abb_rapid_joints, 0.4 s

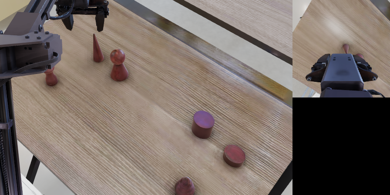R joints 34 32 -24 2 79 -4, 360 238 109, 4 5 -100, 60 -80 -1, 50. Camera 31 -188 586, 45 37 -81, 63 -78 0
MoveAbsJ [33.8,31.8,-24.4,2.0,78.8,-4.4], vmax, fine, tool0;
g_MoveTo 49.7;

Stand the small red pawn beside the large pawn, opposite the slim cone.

MoveAbsJ [39.5,22.9,-11.2,1.8,75.8,0.7], vmax, fine, tool0;
g_MoveTo 50.1;
